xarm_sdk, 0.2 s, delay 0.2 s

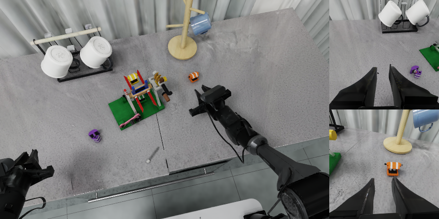R 482 -201 71, 89 25 -37, 30 -95 8, 27. L 322 335 193, 84 0 -54, -1 -100 -1, 18. Camera 141 -2 759, 39 -7 -92, -20 -98 -1
right.set_servo_cartesian([481.5, -200.9, 71.2, 167.6, -67.6, 29.1])
right.set_gripper_position(229)
left.set_servo_cartesian([321.7, 335.4, 193.1, -178.5, -57.0, -1.6])
left.set_gripper_position(153)

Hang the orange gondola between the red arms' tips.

right.set_servo_cartesian([513.8, -212.1, 48.1, 178.1, -64.8, 18.2])
right.set_gripper_position(233)
left.set_servo_cartesian([328.0, 338.6, 179.6, -180.2, -55.4, 0.1])
left.set_gripper_position(149)
